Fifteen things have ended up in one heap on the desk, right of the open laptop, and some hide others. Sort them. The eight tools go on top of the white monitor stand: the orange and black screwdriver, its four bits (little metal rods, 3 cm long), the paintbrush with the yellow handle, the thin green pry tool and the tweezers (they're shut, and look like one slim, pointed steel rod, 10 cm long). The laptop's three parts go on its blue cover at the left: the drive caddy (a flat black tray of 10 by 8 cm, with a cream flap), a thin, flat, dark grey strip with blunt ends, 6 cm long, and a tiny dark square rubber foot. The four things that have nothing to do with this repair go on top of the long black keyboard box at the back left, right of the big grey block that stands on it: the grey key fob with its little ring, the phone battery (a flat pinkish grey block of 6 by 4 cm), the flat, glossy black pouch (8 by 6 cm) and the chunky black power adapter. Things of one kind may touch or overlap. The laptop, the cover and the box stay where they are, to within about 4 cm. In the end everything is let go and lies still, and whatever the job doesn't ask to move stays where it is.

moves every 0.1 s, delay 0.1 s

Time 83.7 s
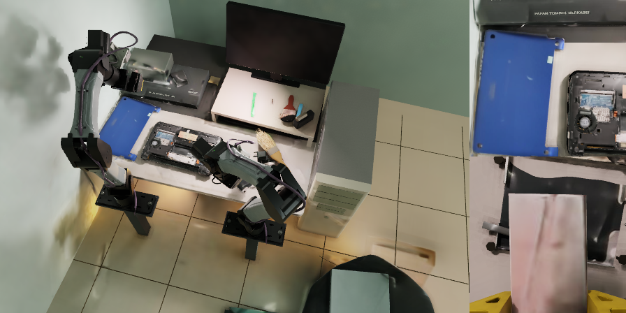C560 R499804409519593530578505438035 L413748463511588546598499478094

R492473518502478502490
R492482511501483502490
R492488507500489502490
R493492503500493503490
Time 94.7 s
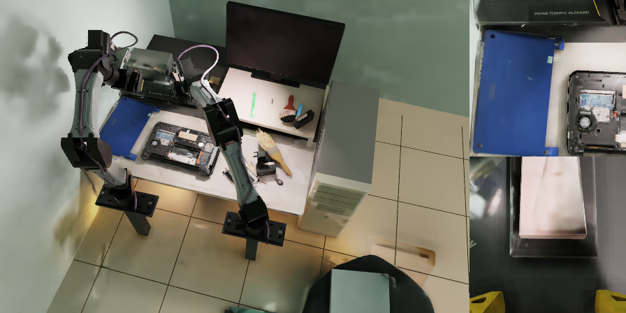C560 R452806509472576558590500543048 L413748463511588546598499478094

R528464467501503503526
R527466469501503503506
R526468469501503503500
R526470469501504503500
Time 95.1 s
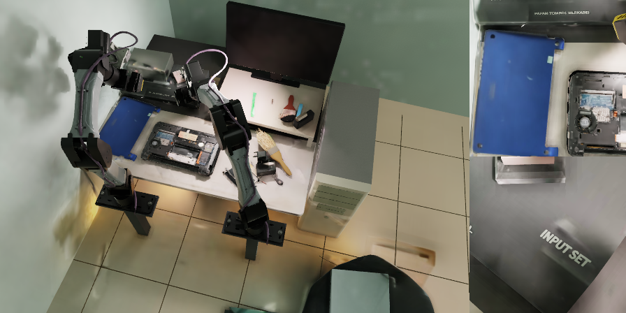C560 R462802497474580555591501541092 L413748463511588546598499478094

R526472467501504503500
R527473467501504503500
R527474468500503503500
R528476467500503503500
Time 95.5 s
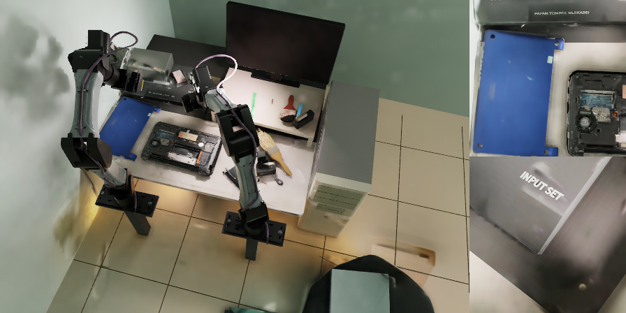C560 R471799486476581553593502538092 L413748463511588546598499478094

R528479466499503503500
R529482463498503502500
R529484463498503501500
R529486461497503501500
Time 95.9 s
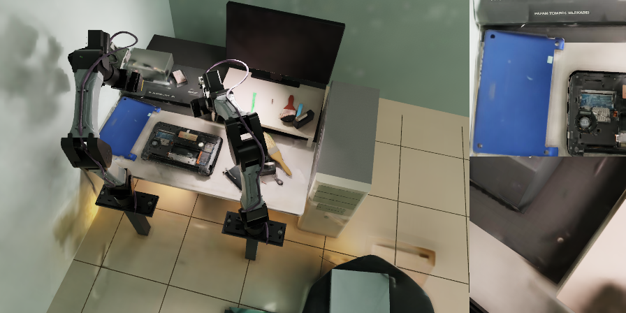C560 R480796477477582553594504534092 L413748463511588546598499478094

R530488460497503501500
R530489460496502500500
R530490460496502500500
R529492460496501500500
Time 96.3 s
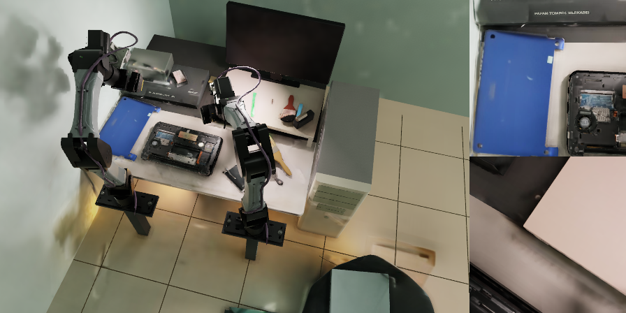C560 R489794467479584551595506529092 L413748463511588546598499478094

R529494458496501500500
R529495457495501499500
R529495458495501499500
R529496458495501499500
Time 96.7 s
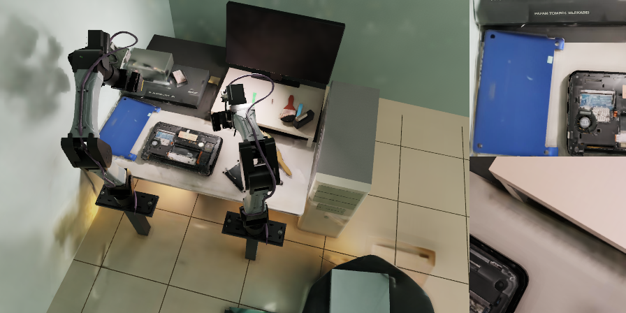C560 R499793457482585549597506526092 L413748463511588546598499478094

R529498457495501500500
R528499455494501500500
R527499455494500500500
R525499455494500500500
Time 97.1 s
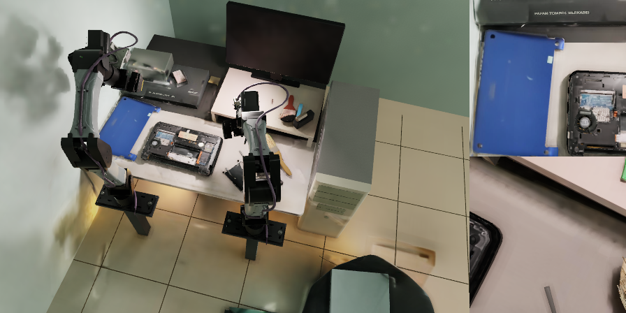C560 R510792448485587547598506521092 L413748463511588546598499478094

R525500455494499500500
R524501454494499500500
R523504454493499500500
R522506454493499500500
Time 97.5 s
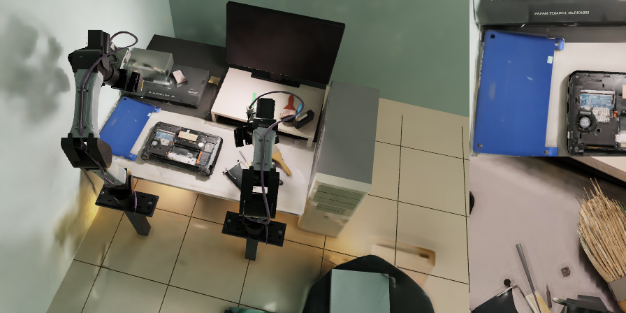C560 R521791438488589544599506516092 L413748463511588546598499478094

R519514456493498500500
R515519460494497500500
R506517469496496501500
R500518478497496501500
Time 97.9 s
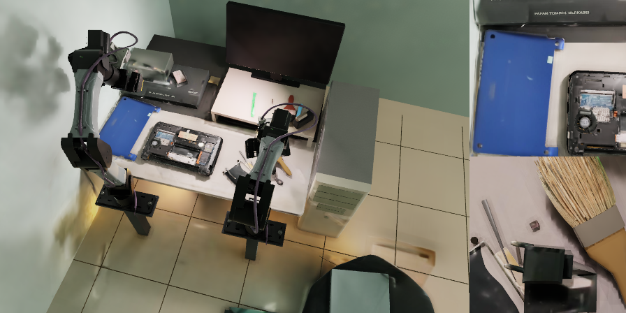C560 R530795427490591540599505512092 L413748463511588546598499478094

R497517485499496501500
R498518488500497501500
R499514490
R499509494
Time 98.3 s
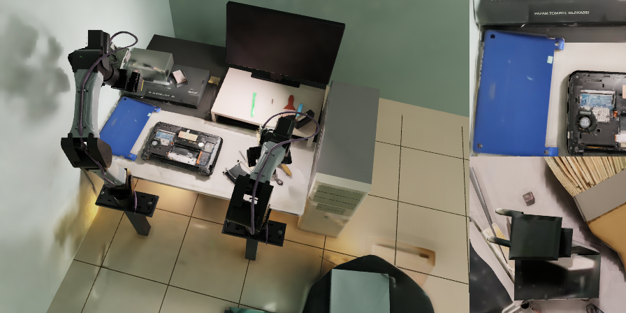C560 R531801423489593536599506514092 L413748463511588546598499478094

R497507496502498501500
R496506497
R496508496
R495509495
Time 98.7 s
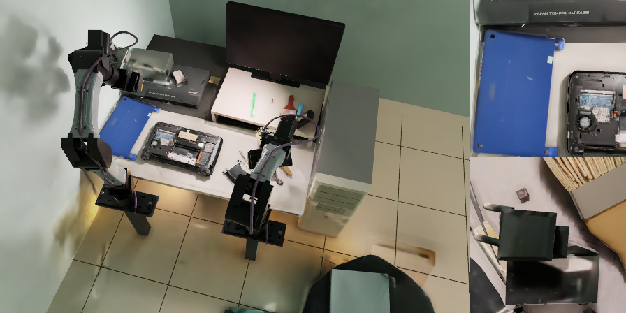C560 R531804423490592537599505515092 L413748463511588546598499478094

R495510495
R495508495
R495506495
R495503495
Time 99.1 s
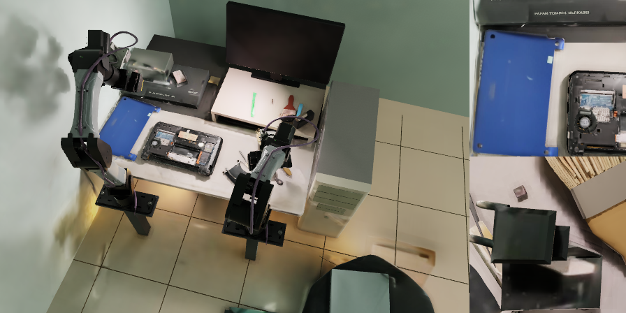C560 R531806423490592538599505515092 L413748463511588546598499478094

R495503495
R495503494
R495503494
R495503493
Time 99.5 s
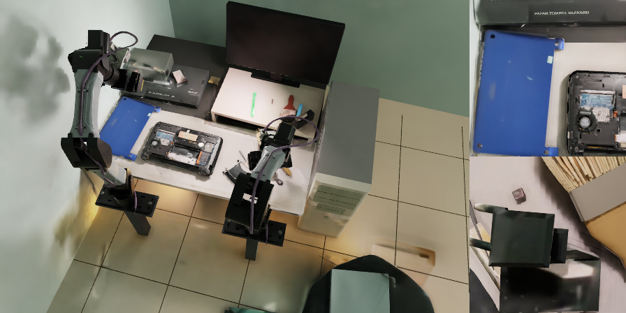C560 R532806423490592538599505515092 L413748463511588546598499478094

R495503493
R495503493
R494503493
R494503493
R495502494
R496500495
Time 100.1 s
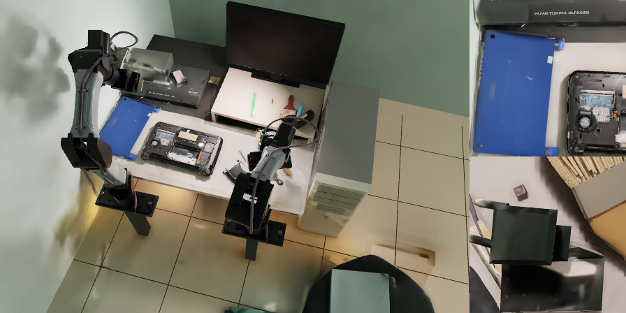C560 R531807423489592538599505515092 L413748463511588546598499478094

R496500495
R497500496
R497500496
R497500496
R497500496
R497500496
R497500496
R497500496
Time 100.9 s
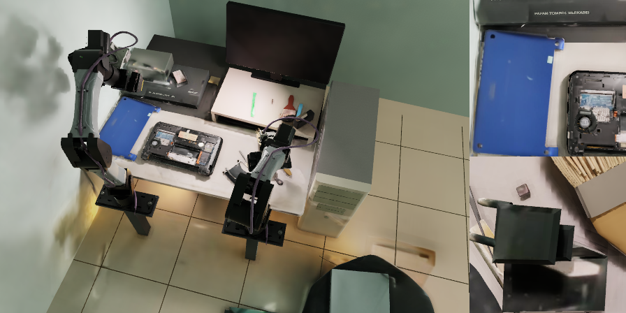C560 R531807422489592538599506515092 L413748463511588546598499478094

R498500497
R499500498
hold
hold
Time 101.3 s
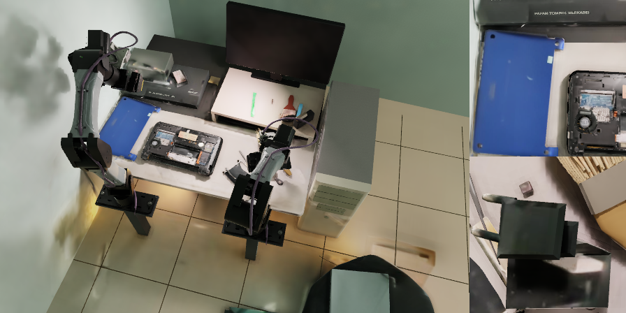C560 R530807422488592538599506516092 L413748463511588546598499478094

R500507499
R500513499
R500520501
R502523504
R503520507
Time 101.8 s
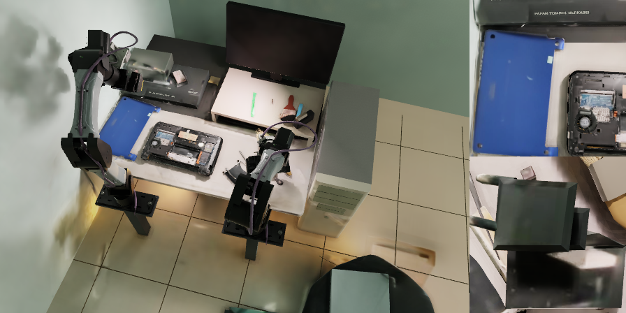C560 R530811420487592536598508515092 L413748463511588546598499478094

R503516508
R504511509504500499500
R504510508503500499500
R503507506
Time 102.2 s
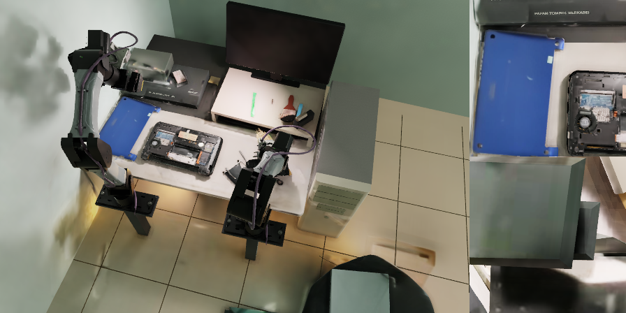C560 R530817420487592536598508515092 L413748463511588546598499478094

R503504506
R502501505502500499460
R502501504501500499460
R501501502501500500460
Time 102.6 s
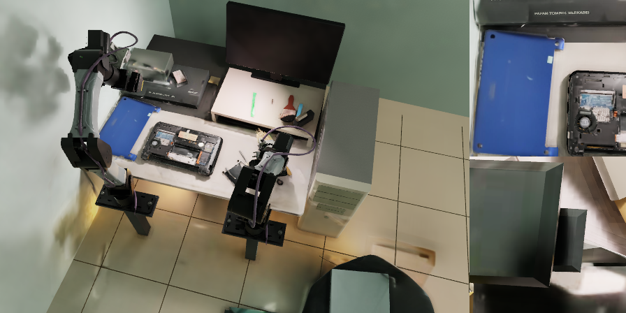C560 R530818421487592537599507515073 L413748463511588546598499478094

R501501502501500499460
R501501502500500499460
R501501502500500499460
R501495502
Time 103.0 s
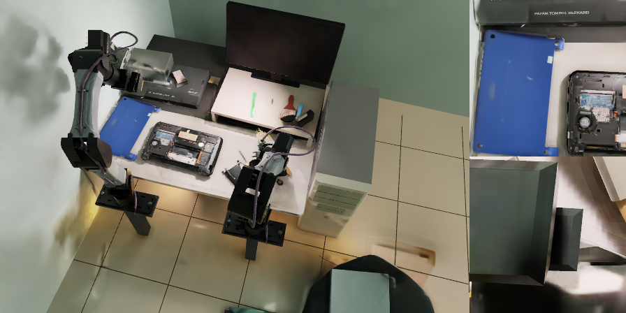C560 R530818421487592537599507515071 L413748463511588546598499478094

R501489502
R501479502
R502469503
R503459509504500499490
R503453513506500499490
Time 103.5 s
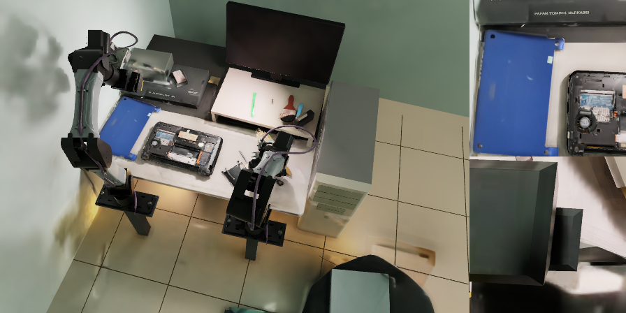C560 R529814420486593535598509515071 L413748463511588546598499478094

R499452514508498499490
R495453515509497500490
R492454518511496501490
R489454520513495502490
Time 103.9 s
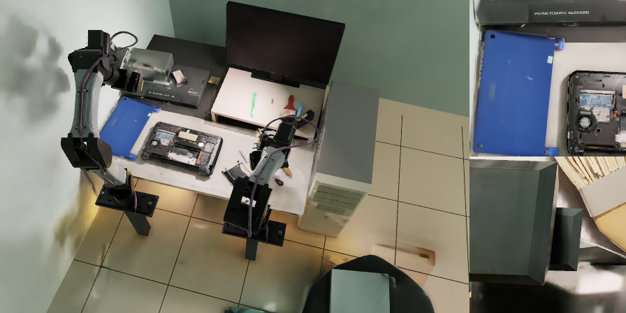C560 R530803422487591539598507516071 L413748463511588546598499478094

R490458521513495502490
R491461520513496502490
R494470517510497502490
R496477514508498501490
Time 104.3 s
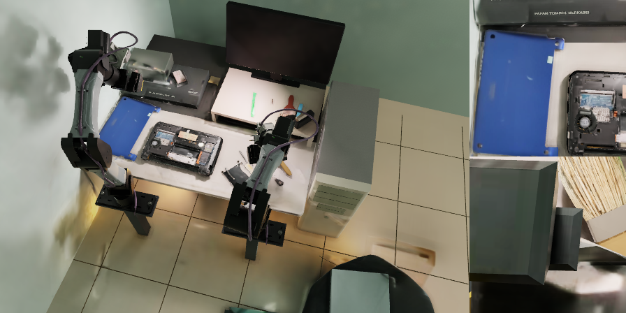C560 R527795425484588545598507521071 L413748463511588546598499478094

R498481512507499500490
R499482512507499500490
R499482513507499500490
R499482513508499500490
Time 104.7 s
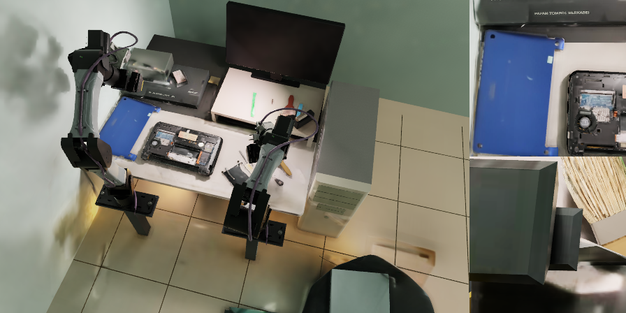C560 R527794425483588545597508522071 L413748463511588546598499478094

R500481514508499500490
R500481514508499500490
R500482514508499499490
R500482513507499499490
R501482513507499499490
R501482514508499499490
R501482514508500499490
R501482514508500499490
R501482514508500499490
R501482514508499499490
R501481514508499499490
R501481514508499499490
R501482514508500499490
R501482514508500499490
R501482514508500499490
R501482514508499499490
R501482514508499499490
R501482514508499499490
R501482514508500499490
R495482520508499499490
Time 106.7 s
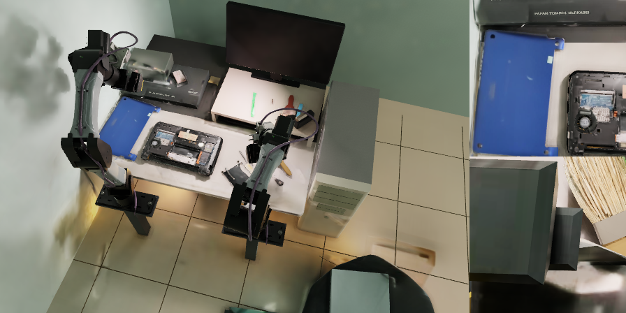C560 R527794425482588545597509522071 L413748463511588546598499478094

R489484524508499499490
R481486532509499499490
R479489538509501499490
R479490544509503499490
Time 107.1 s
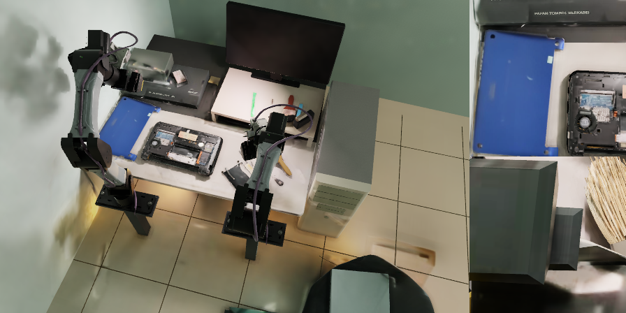C560 R521792429479586546596509527071 L413748463511588546598499478094

R479489547510504499490
R479487549511505499490
R479485551512505499490
R478484552513505499490
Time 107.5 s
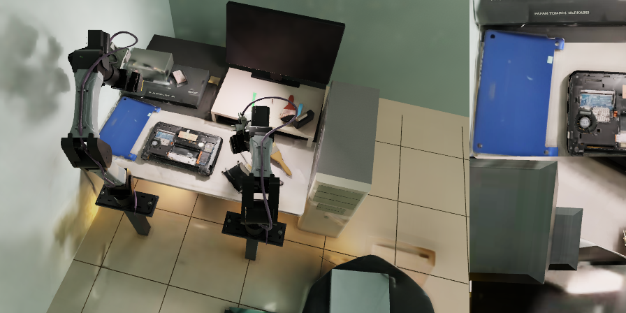C560 R511794437477586546595509530071 L413748463511588546598499478094

R477484553513505499490
R476484552513505499490
R475483553513505499490
R474483553514505500490
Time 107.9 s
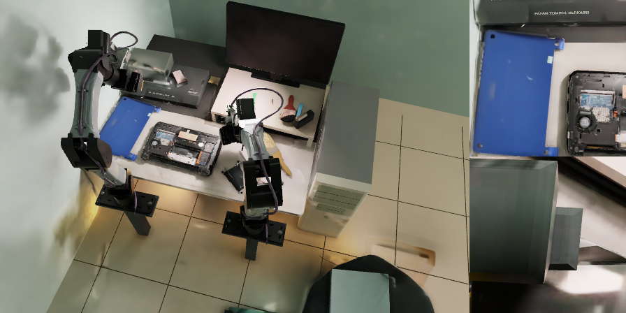C560 R502795447478585548595508531071 L413748463511588546598499478094

R474483553514505500490
R474483553514504501490
R473483553513504501490
R474483554514504501490
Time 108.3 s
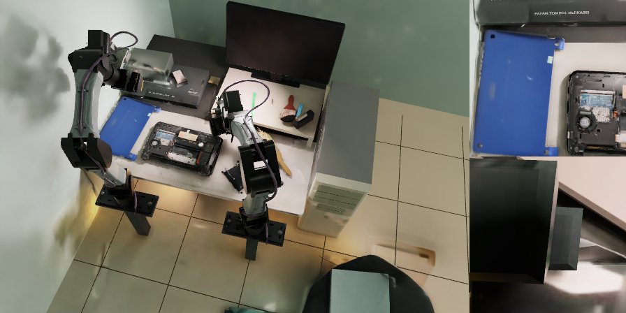C560 R493796457478583551595506531071 L413748463511588546598499478094

R473483555514504501490
R474483555513503501490
R475484556513503501490
R477484557513503501490
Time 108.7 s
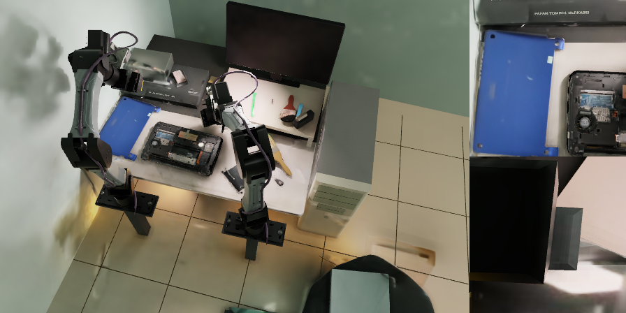C560 R485797467477582553594506533071 L413748463511588546598499478094

R478485556513503501490
R479485556512503501490
R480486556512503501490
R481486557512503501490
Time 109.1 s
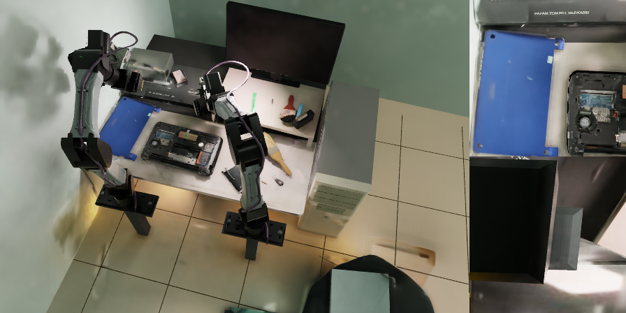C560 R478798482476579556594504533071 L413748463511588546598499478094

R482487556512503501490
R483488556511503501490
R484489556510502501490
R486489555510502500490
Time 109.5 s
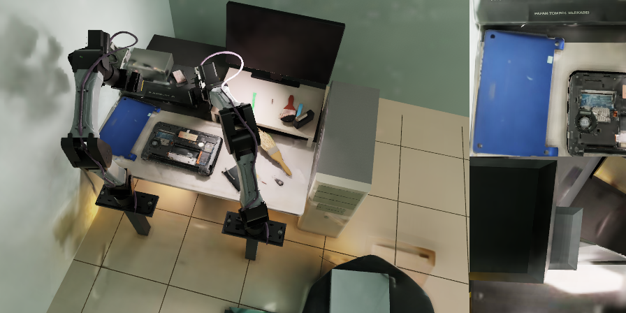C560 R473798496476577560594504534071 L413748463511588546598499478094

R487491553509502500490
R489495551508502500490
R490498550507502499490
R491503545506501499490
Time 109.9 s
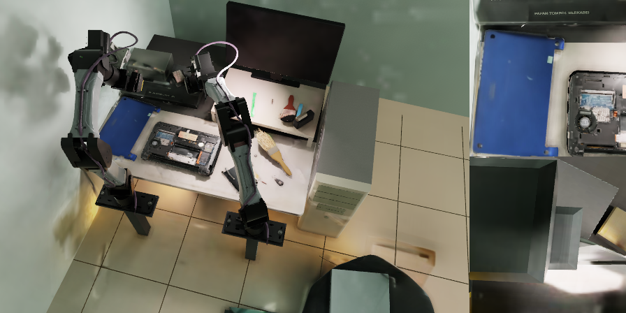C560 R468798510475574563594504534071 L413748463511588546598499478094

R493506538506501499490
R495506531505502499490
R498501523505502499490
R499499521506502499490
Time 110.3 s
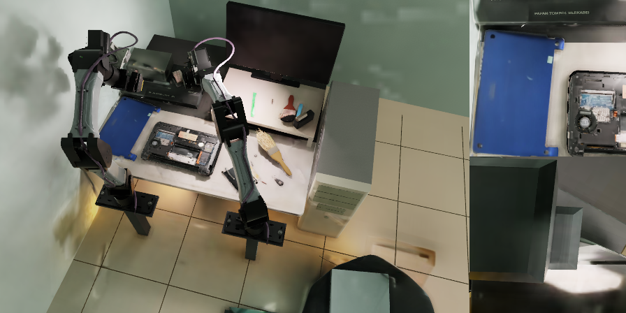C560 R464803519475574563594503534071 L413748463511588546598499478094

R499498520506502499490
R499498521507502499490
R499498521507502500490
R501499517506502499490
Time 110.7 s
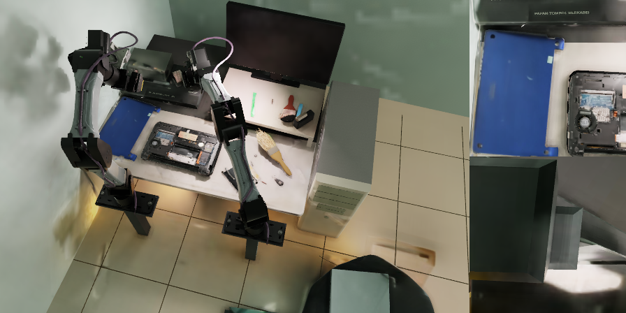C560 R463805522474573563594503535071 L413748463511588546598499478094

R501502515506502499490
R502505513505502499490
R502508513505502499490
R502510513505502499490
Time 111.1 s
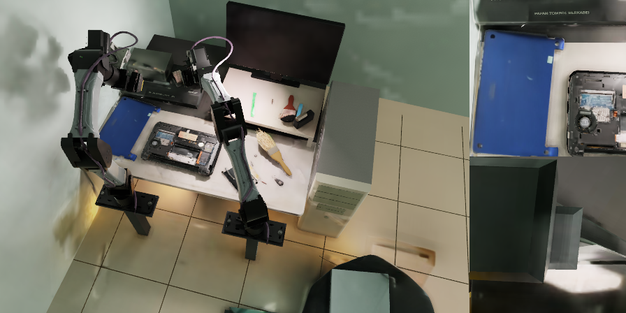C560 R463805523474573564594503535071 L413748463511588546598499478094

R502510513505502499490
R502510512504503499490
R503510511504503499490
R503510511504503498490
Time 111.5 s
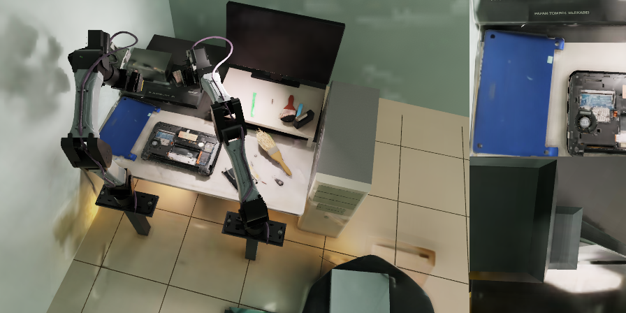C560 R463805524474572564594503535071 L413748463511588546598499478094

R503510511503503499490
R503510510503502499490
R503510510503502499490
R503510510503503498490
R503510510503503498490
R503510510503503498490
R503510510503502499490
R503510510503502499490
R503510508503502499490
R504510507502502498490
R504510507502502498490
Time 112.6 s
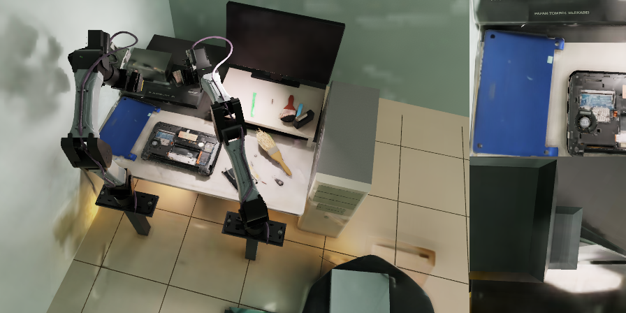C560 R462805525473571565594503535071 L413748463511588546598499478094

R504510506502502498490
R504510506502502498490
R504510506502502498490
R504510506502502498490
R504510506502502498490
R504510505501502498490
R504510502
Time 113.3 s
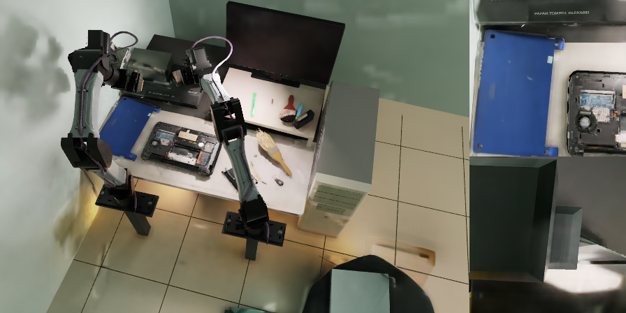C560 R462805526473569567594503535071 L413748463511588546598499478094

R504510501499502498490
R505510501499502498490
R505510500499502498490
R505504500498502498490
R505499500498502498490
R505499500498502498515
